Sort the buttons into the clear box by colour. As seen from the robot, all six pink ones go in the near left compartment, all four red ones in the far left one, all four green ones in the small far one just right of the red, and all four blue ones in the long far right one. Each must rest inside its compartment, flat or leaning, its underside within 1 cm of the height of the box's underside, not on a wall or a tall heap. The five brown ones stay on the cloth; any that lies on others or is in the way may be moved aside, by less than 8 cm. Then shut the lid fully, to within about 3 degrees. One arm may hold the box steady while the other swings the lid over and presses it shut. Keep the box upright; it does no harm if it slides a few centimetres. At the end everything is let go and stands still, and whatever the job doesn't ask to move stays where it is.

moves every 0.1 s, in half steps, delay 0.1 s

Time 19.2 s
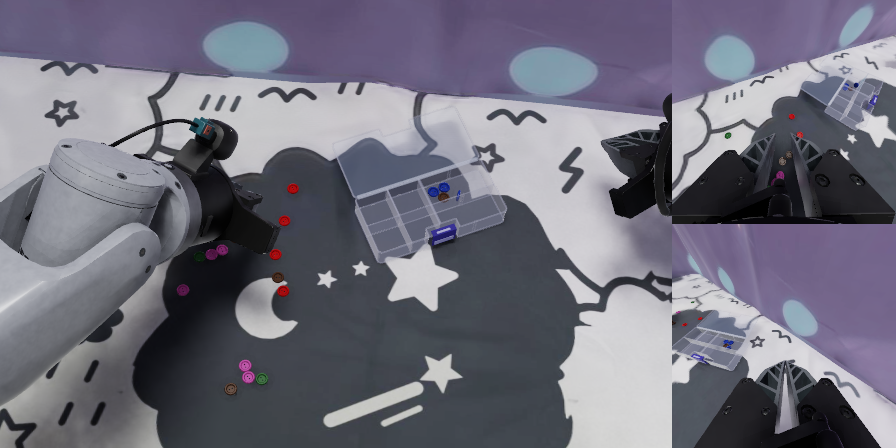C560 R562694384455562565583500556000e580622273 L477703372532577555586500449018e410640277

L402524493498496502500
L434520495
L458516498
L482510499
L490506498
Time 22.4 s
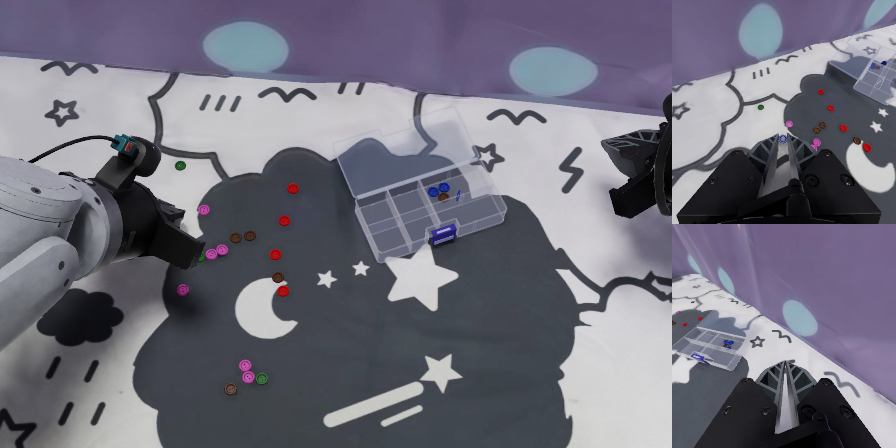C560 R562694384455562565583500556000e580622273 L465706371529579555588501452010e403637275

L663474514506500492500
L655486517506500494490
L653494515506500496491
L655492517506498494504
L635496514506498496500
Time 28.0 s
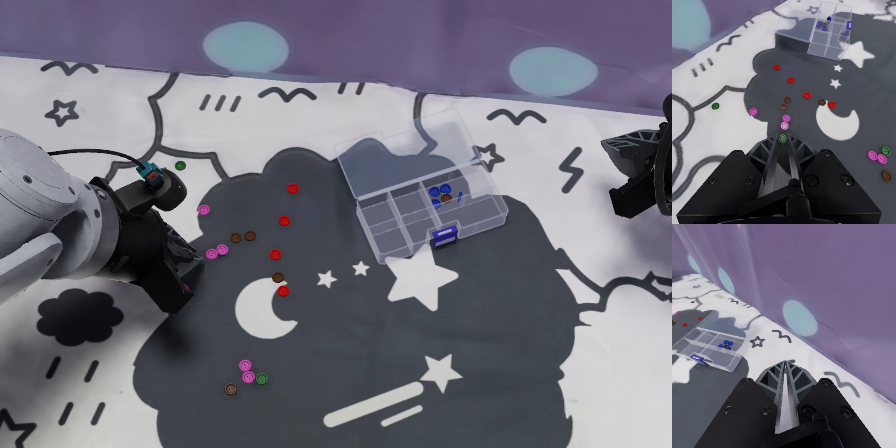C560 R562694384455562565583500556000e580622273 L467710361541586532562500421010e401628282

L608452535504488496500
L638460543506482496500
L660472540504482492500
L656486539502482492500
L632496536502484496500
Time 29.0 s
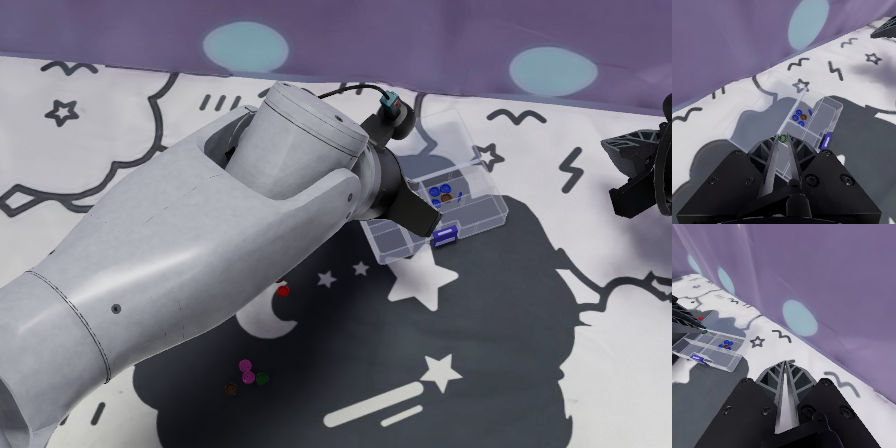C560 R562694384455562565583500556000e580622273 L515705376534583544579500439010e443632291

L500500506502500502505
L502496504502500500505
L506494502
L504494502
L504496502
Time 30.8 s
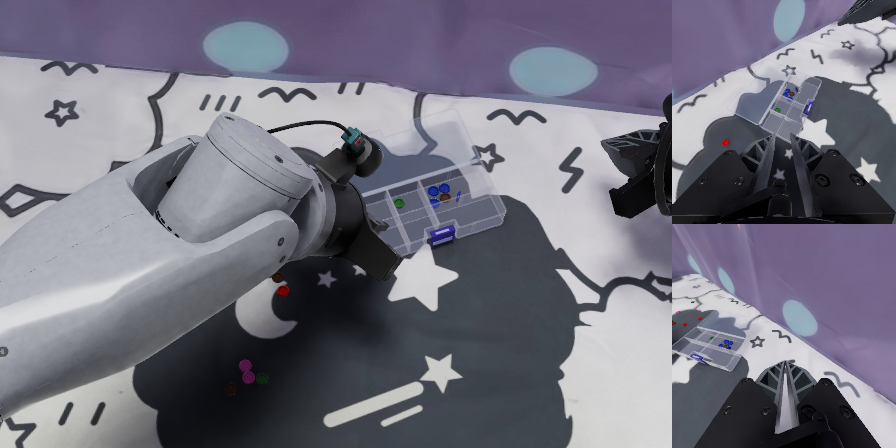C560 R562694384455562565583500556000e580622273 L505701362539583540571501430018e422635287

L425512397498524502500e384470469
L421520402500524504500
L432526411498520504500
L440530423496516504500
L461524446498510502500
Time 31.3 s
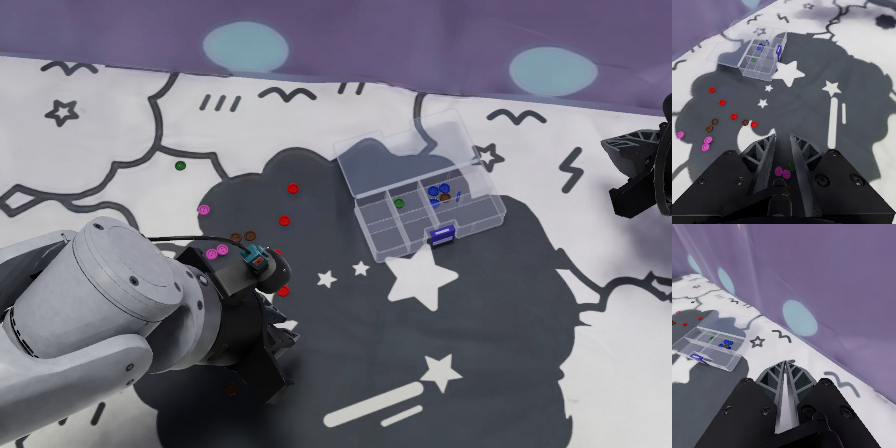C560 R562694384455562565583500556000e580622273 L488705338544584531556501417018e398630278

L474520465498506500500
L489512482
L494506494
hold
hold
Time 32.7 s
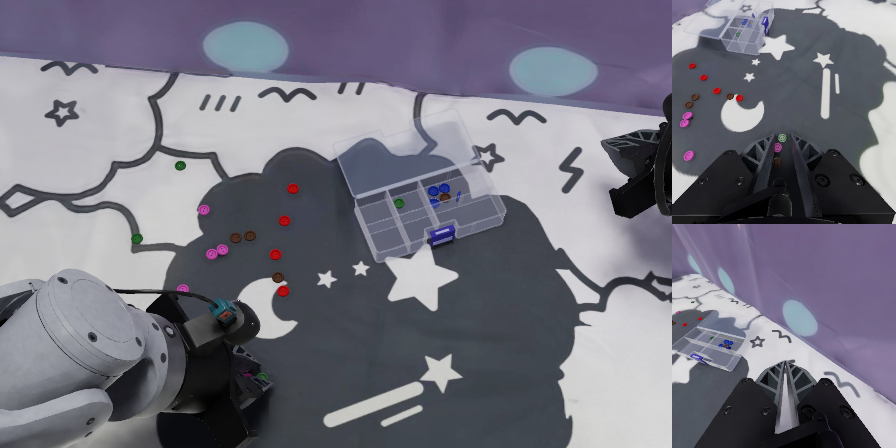C560 R562694384455562565583500556000e580622273 L484711332546584528552500415016e393629275

L498506498500500502494
L498504498
L498504498
L498504498
L498504498
L498504498
L498504498
L498504498
L498492498
L498478498
L513464519500496500500
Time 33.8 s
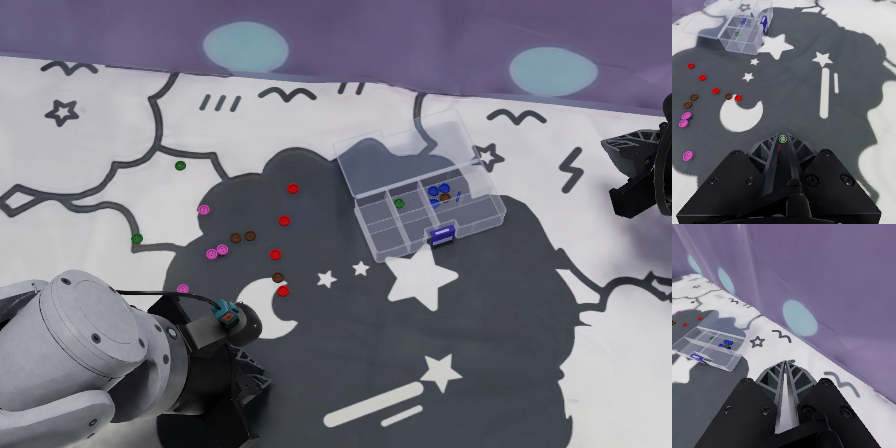C560 R562694384455562565583500557000e580622273 L484711331545585527552500415010e394630275

L530454545502492498500
L560456577504486496500
L575464601504480496500
L585476608504480496500
L585488606504480496500e609498561
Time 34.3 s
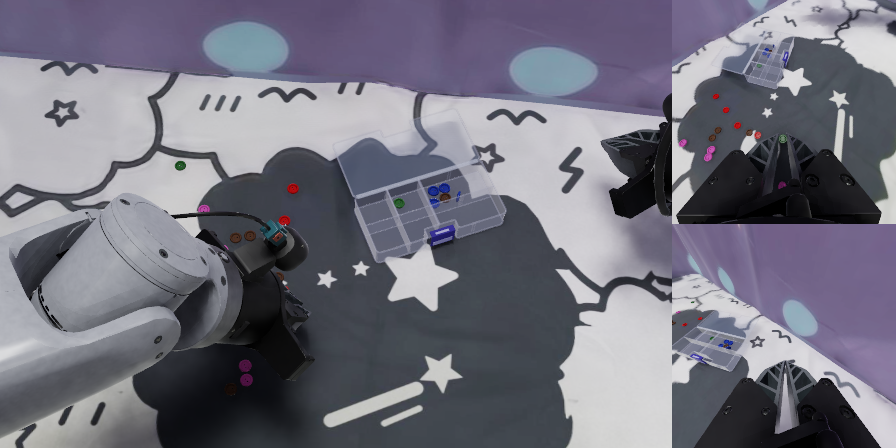C560 R562694384455562565583500557000e580622273 L494704347542585533562500421010e406631282

L585492604502478498500e617486559
L581492606502480500500
L574494591502484498500
L564500577502486498500
L543506552502490500500
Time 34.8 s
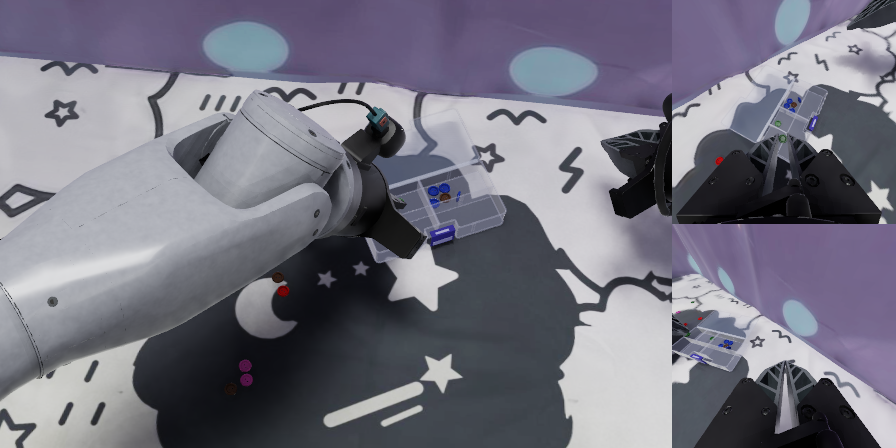C560 R562694384455562565583500557000e580622273 L513703372537584541575500433010e434629294

L527508531502494500500
L511510516
L504508506
L502504502500500500505
L504500500500500500505
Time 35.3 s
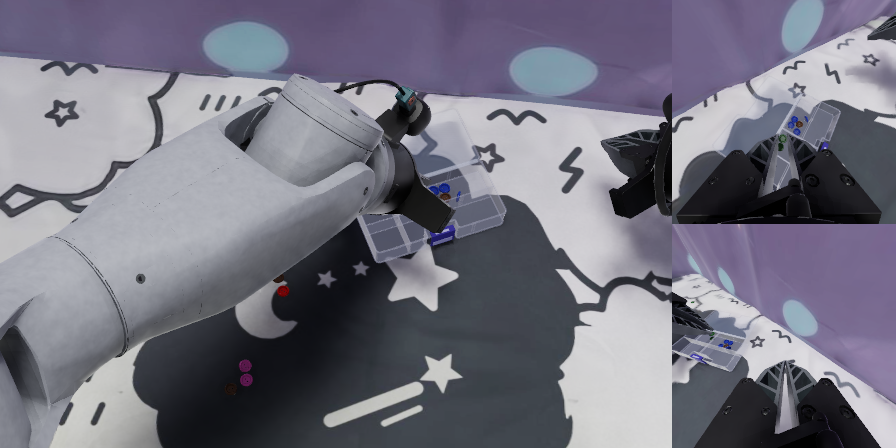C560 R562694384455562565583500557000e580622273 L518706377535583543577500436010e446626295

L504496502
L502496502
L502496502
L502496502
L502496502
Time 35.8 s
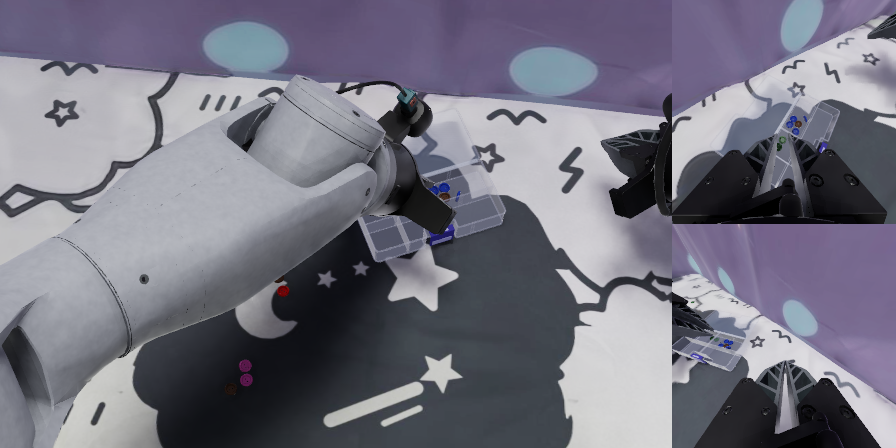C560 R562694384455562565583500557000e580622273 L518706377535583543577500436013e445626295

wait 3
L476484505500496500506
L454470508500494500506
L411480516498490498500
L383496520498486500500
L363506523498482502500
L369504518498484500500
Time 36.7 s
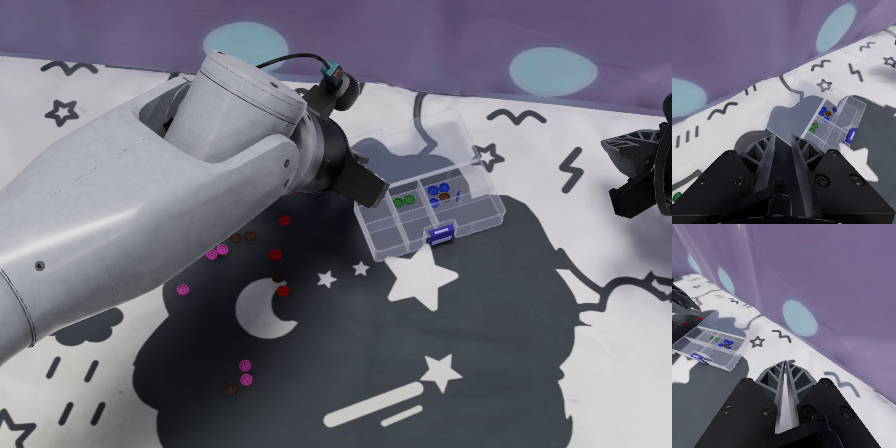C560 R562694384455562565583500557000e580622273 L499702381531583545582501443018e431627295

L369512520498484500500
L369522520496484502500
L387526515496486502500
L401526515498488500500
L432524509498492500500
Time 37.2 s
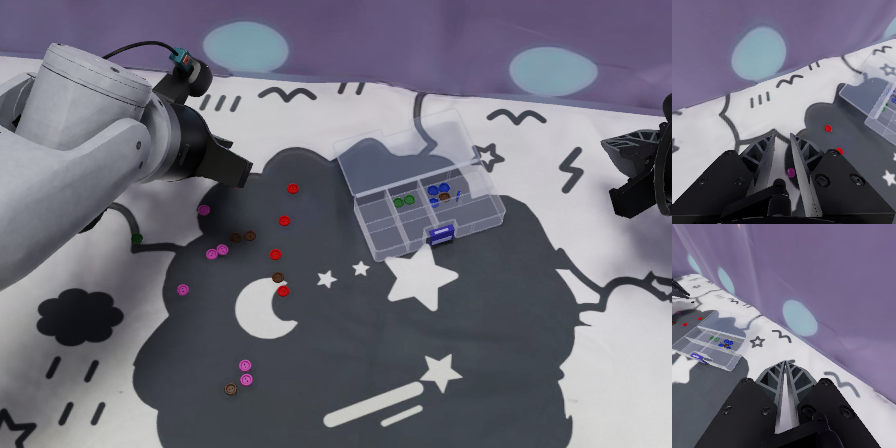C560 R562694384455562565583500557000e580622273 L469705386525584548589500454018e416627292

L454522504498494502500
L484514499
L492508496
L498504498
L498504498
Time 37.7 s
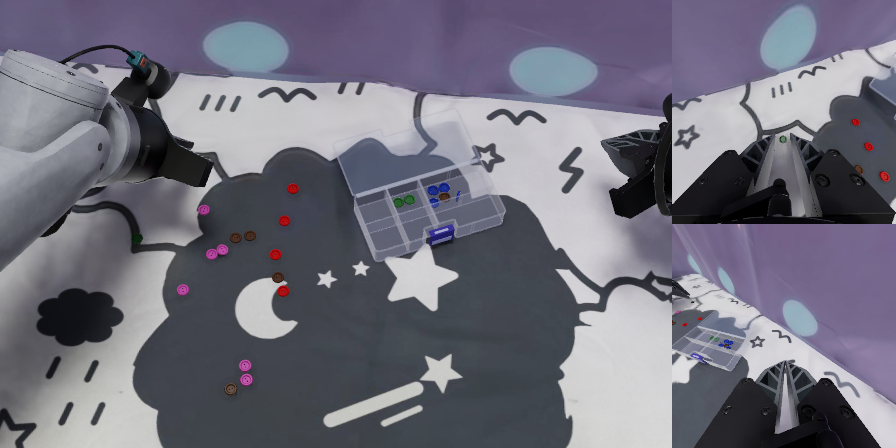C560 R562694384455562565583500557000e580622273 L462708387523585548590500457018e414627291

L498504498
L500504498
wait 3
L500510498
L500520496
L500522496
L500518498
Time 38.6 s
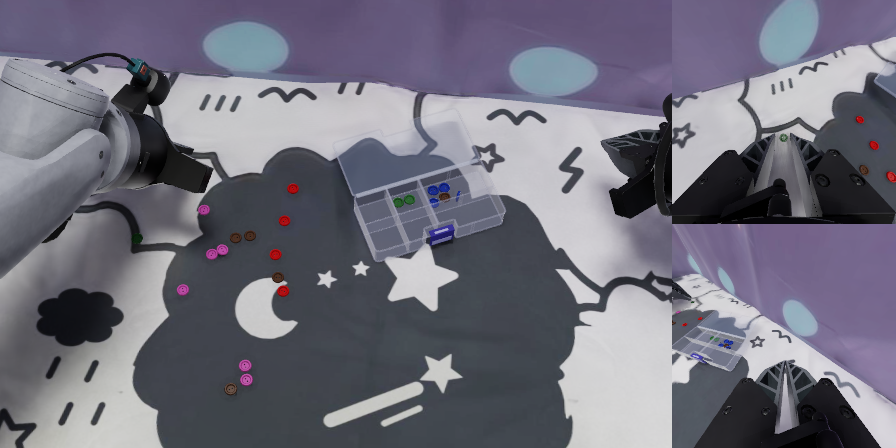C560 R562694384455562565583500557000e580622273 L461710387523585548590500457019e415627291

L500510500500500500488
L500506498500500500488
L498504496500500500494
L496504496
L496506496
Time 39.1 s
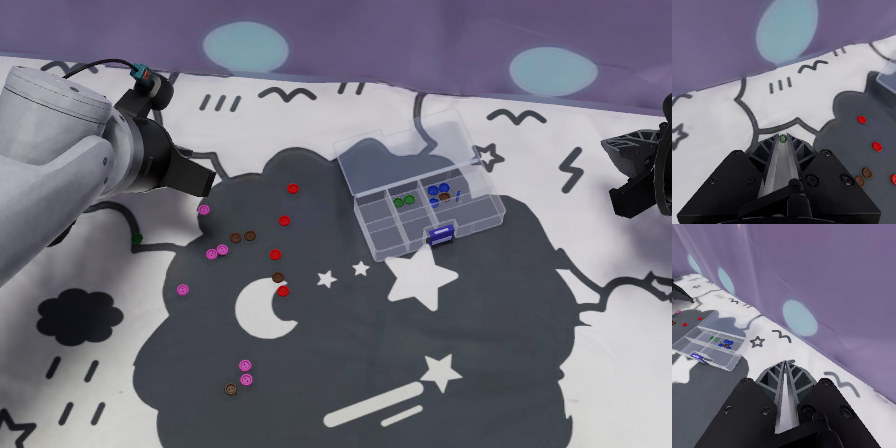C560 R562694384455562565583500557000e580622273 L462711387524584549590500457010e416628291

L496504496
L496504496
L496504496
L496504498
L496504498
L496490498
L496478498
L524464497
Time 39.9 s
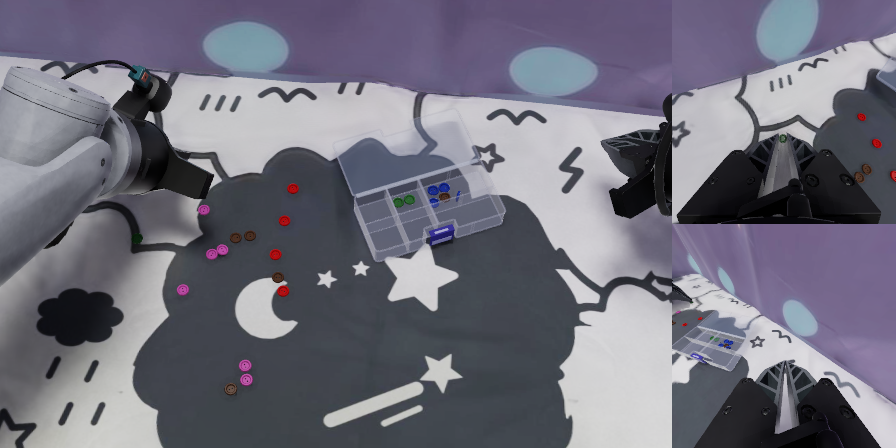C560 R562694384455562565583500557000e580622273 L461711386523585548590500457010e415628291

L552454496
L598456487504500498500
L627462480504498498500
L649476471502500494500
L645488473502500494500
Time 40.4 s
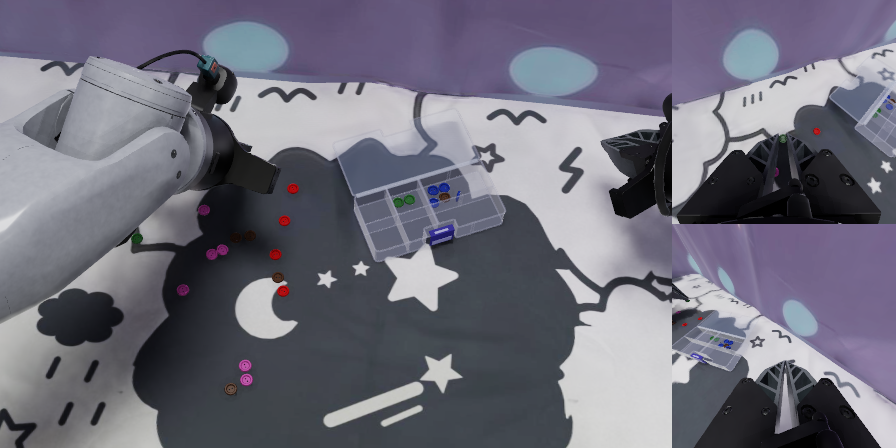C560 R562694384455562565583500557000e580622273 L479703383520585549591502459010e421630291

L639494473
L639494473502498496500
L621496478
L605500477
L568504489502500498500
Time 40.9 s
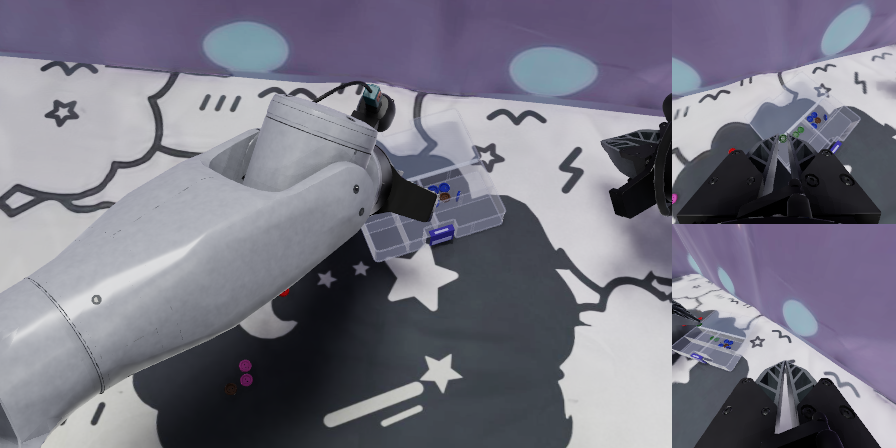C560 R562694384455562565583500557000e580622273 L511703376522584550592500460010e442633291

L544506494
L518508499
L508506502
L502500504502500500505
L502496504502500500505
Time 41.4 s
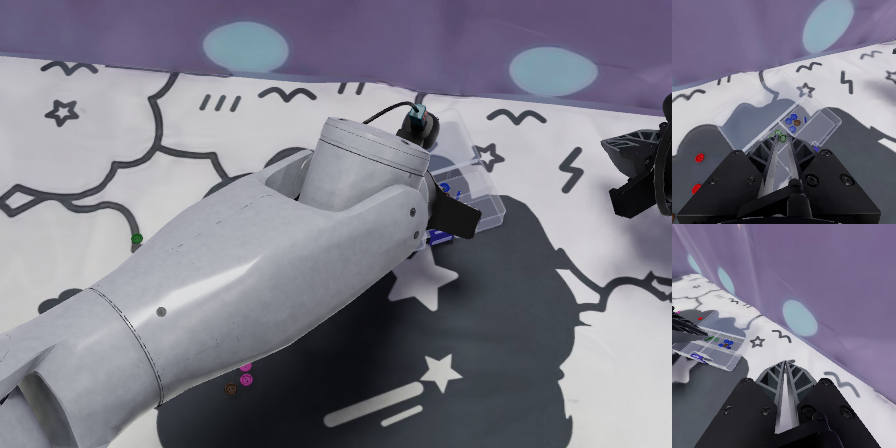C560 R562694384455562565583500557000e580622273 L518706374522583551592500460010e449632290

L504494504
L504494504
L504494504
L504494504
L504496502
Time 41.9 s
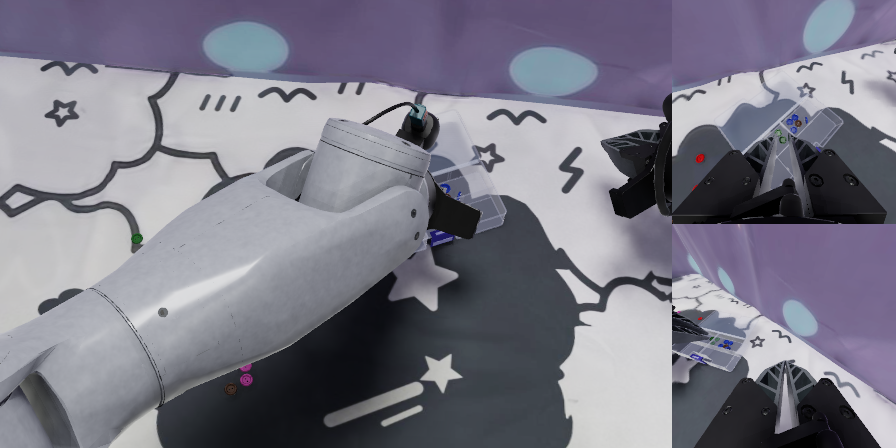C560 R562694384455562565583500557000e580622273 L519706374522583551592501460013e449633290

hold
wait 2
L474484497500500500506
L446470495500500500506
L393480491
L361496487498500500500
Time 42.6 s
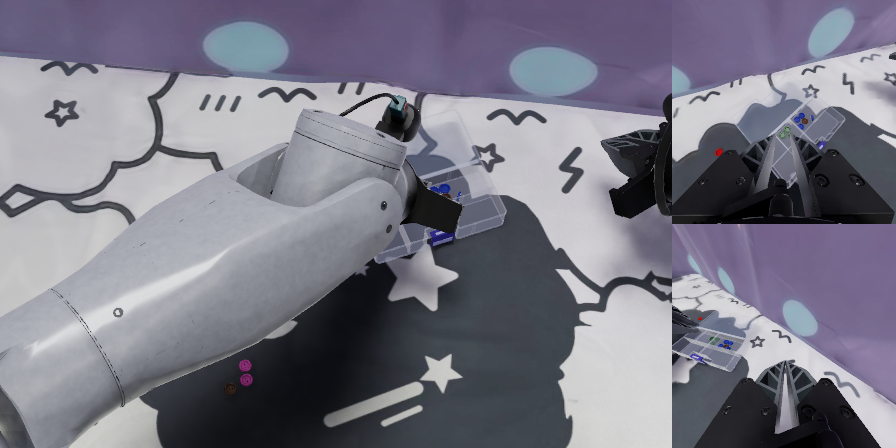C560 R562694384455562565583500557000e580622273 L512702374522583551591501459018e440634289

L341506484496500502500
L345502483
L347510483498500500500
L345520481496502502500e384466465
L361524485e406464470
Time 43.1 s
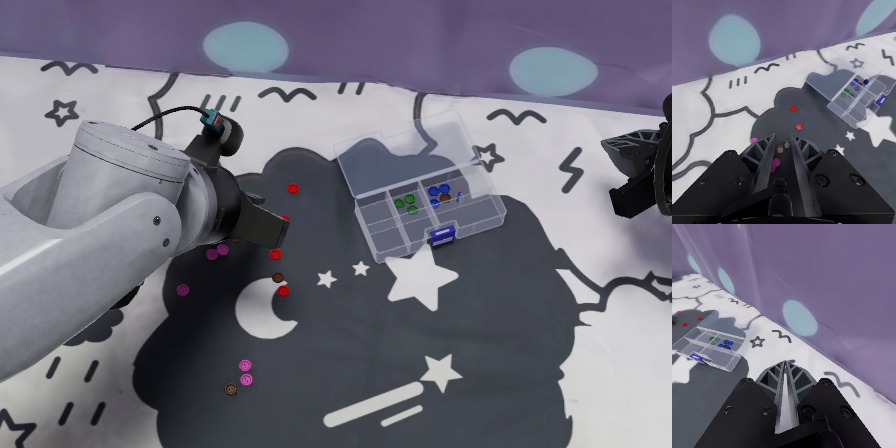C560 R562694384455562565583500557000e580622273 L475703369524584549591499458018e409635282

L381524488
L424520492
L448520492
L478512495
L488506497
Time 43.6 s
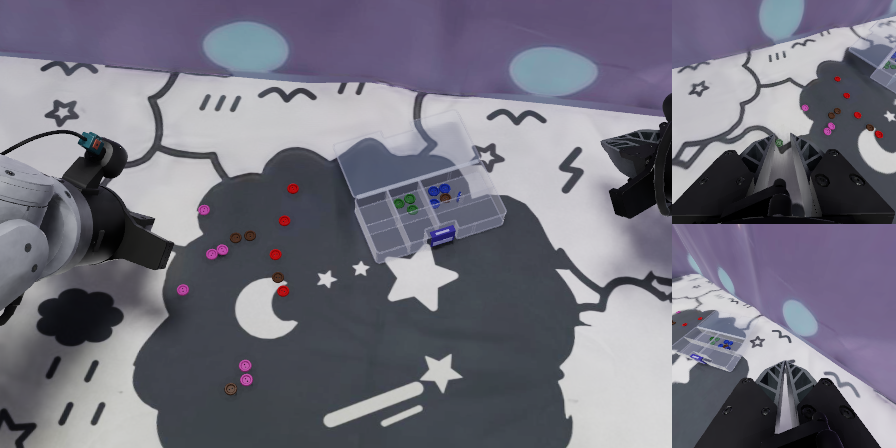C560 R562694384455562565583500557000e580622273 L454708367523584549590500457018e395629277

hold
hold
L496512496
L496522494
L496524494
L500518496
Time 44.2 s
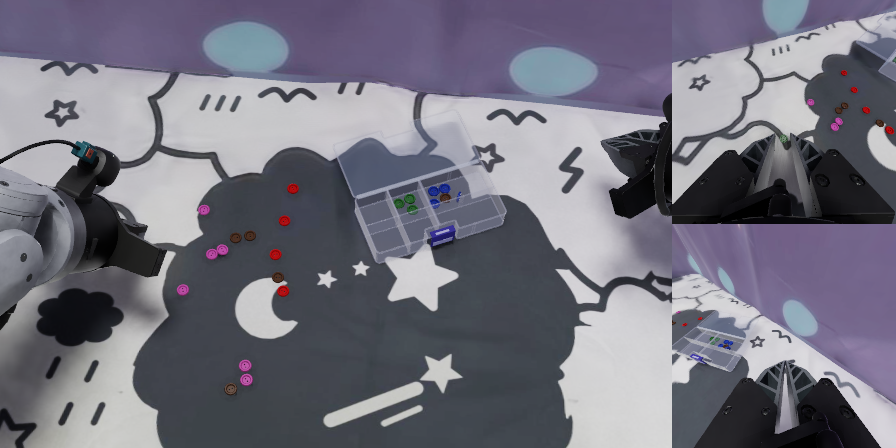C560 R562694384455562565583500557000e580622273 L453710367522584549591501458018e395629276

L500510498498502500488
L500506498498502500488
L496506498498500502494
L496506498
L496506496
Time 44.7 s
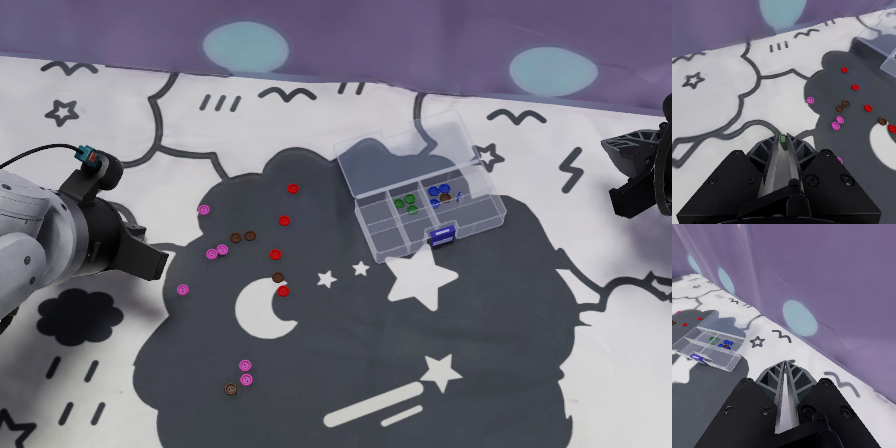C560 R562694384455562565583500557000e580622273 L453711367523585548590500457010e395630277

L496506496
L498504496
L498504496
L496504496
L496504496
L498504496
L498492498
L498478498
L526464505
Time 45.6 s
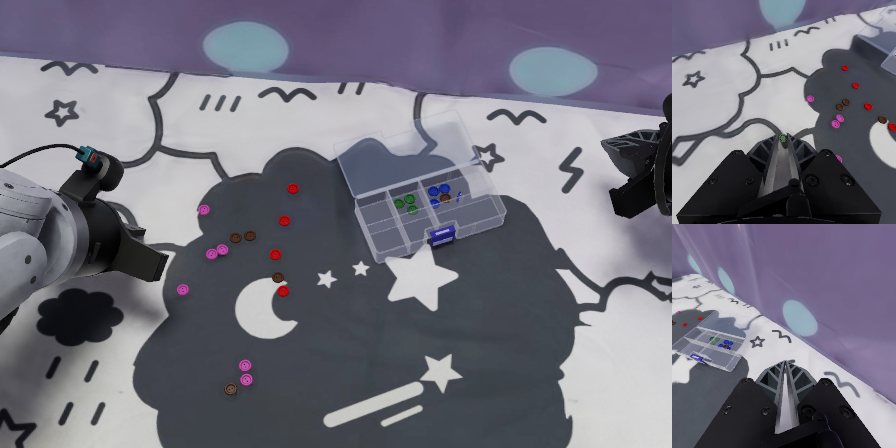C560 R562694384455562565583500557000e580622273 L453711366522585547590500457010e396630277

L555452513504498498491
L607454517506500494491
L639460519504500496504
L657474521504500496500
L657482523504498494490
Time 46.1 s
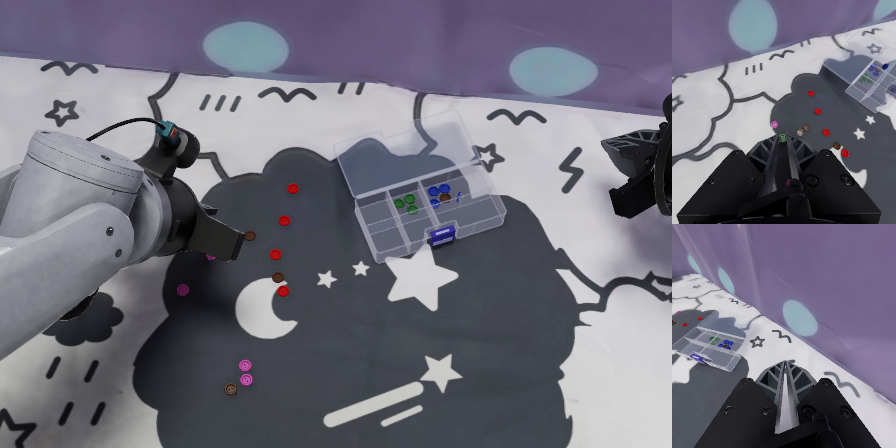C560 R562694384455562565583500557000e580622273 L473704368521585549591502458010e407633282

L651492519504498496491
L651492519504498496504e622494536
L633496516e614484531
L611496515502500498490
L575502510
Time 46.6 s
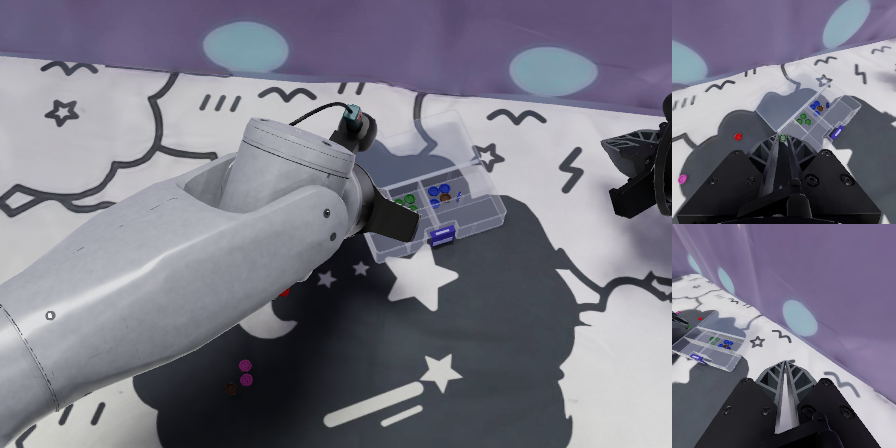C560 R562694384455562565583500557000e580622273 L508704372522584551592500460010e434634290

L548506508502500498504
L520508507
L508506504502500500490
L502500504502500500514
L504498502500500498505
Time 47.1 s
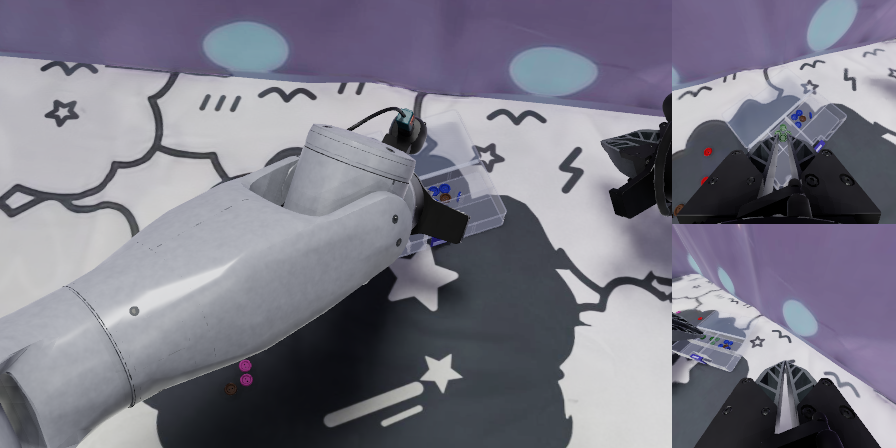C560 R562694384455562565583500557000e580622273 L516706373522583551592501460011e445633291

L504496502
L504496502
L504494502
L504494502
L504496502
L502496502
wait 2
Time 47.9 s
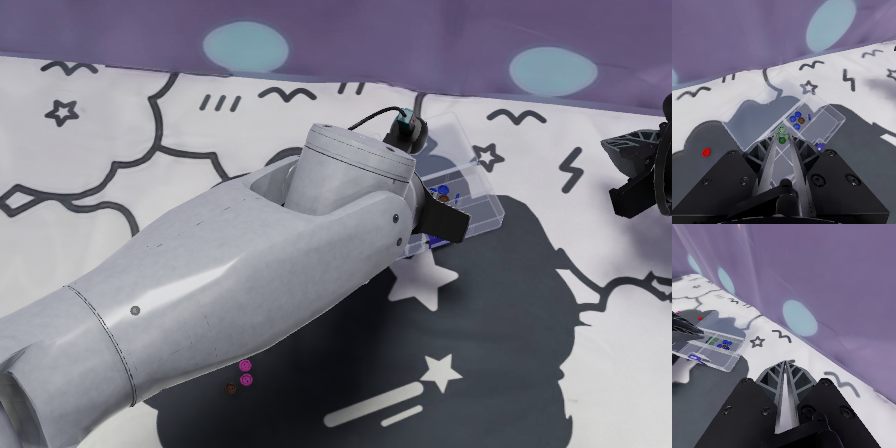C560 R562694384455562565583500557000e580622273 L516706373522583551592500460015e445633291

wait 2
L494486496504488500500
L490472492508476502500
L489482478514460499500
L485498471520446497500
L486510461518444497500
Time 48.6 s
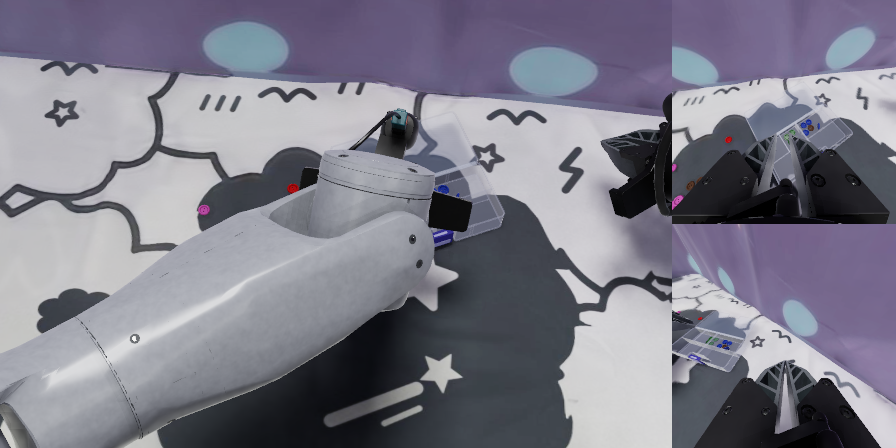C560 R562694384455562565583500557000e580622273 L512701373507577563599503484015e446637287

L484508463518444497500
L486510469516452499500
L491518472512460499500
L493518480508472500500
L495520486504484502500
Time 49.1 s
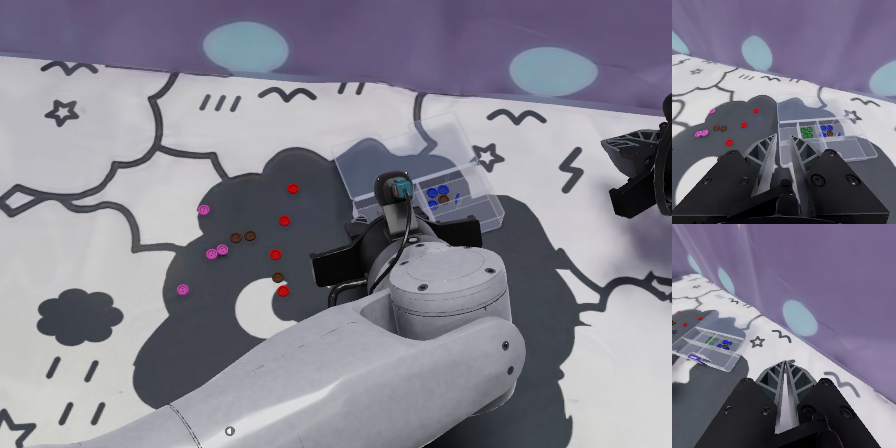C560 R562694384455562565583500557000e580622273 L508703366479566572596500529015e457642279

L496524494502492502500
L500530496
L500520498500500502485
L500510498500500502486
L500500498500504500500
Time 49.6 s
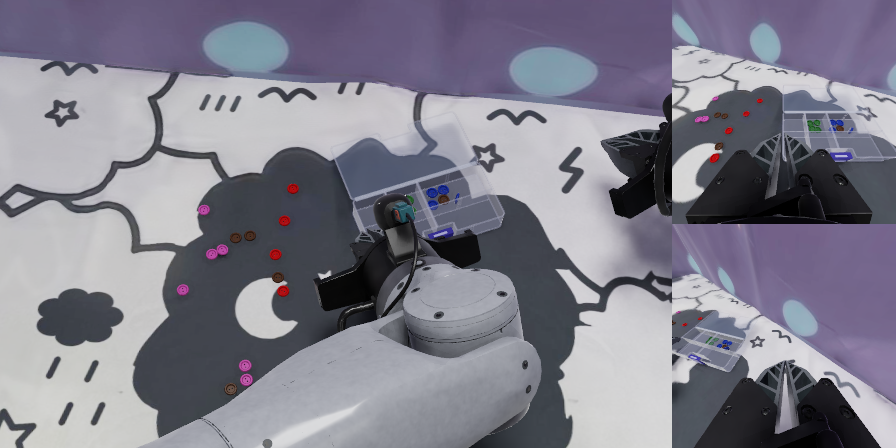C560 R562694384455562565583500557000e580622273 L508708365474565571594500534003e461641277

L498498498500506500500
L492498500500514500500
L490500498500520502500
L484504501500526502499
L486504501500532500499
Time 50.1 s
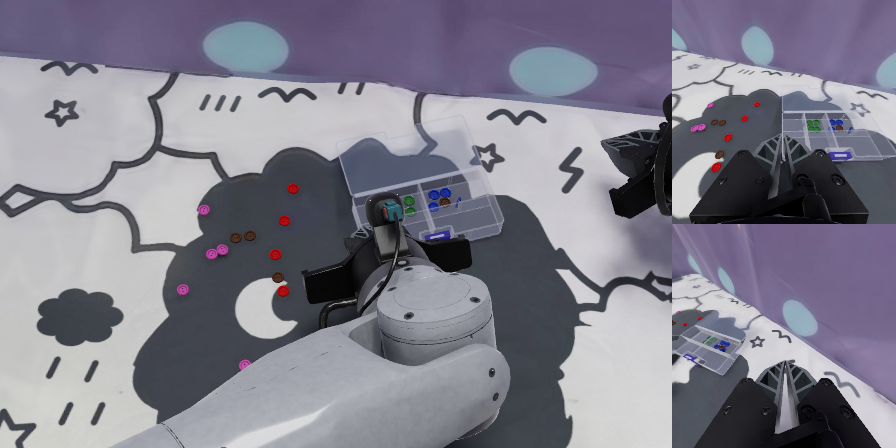C560 R562694384455562565583500557000e580622273 L507707365483565574597500523002e453644277

L482502501500534500499
L482502501500534502499
R484504493492508498500 L486502501500530502499
R469508485482516495500 L488502503500526500499
R441510473470528493500 L492502502500520500499
